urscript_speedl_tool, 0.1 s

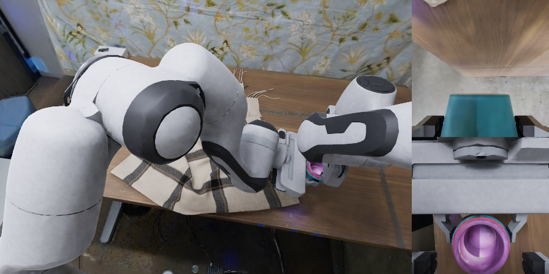R 327 622 386, 1 100 0, 25 0 97, 78. L 319 679 390, 94 26 -23, 24 0 97, 65. Camera 807, 0 80 60, 100 0 0

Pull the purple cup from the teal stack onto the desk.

speedl(in_tool([-0.001, 0.001, 0.028, -0.05, -0.03, 0.00]), a=5) # right
rq_move(0) # right
speedl(in_tool([0.000, 0.000, 0.000, 0.00, 0.00, 0.00]), a=5) # left
rq_move(57) # left
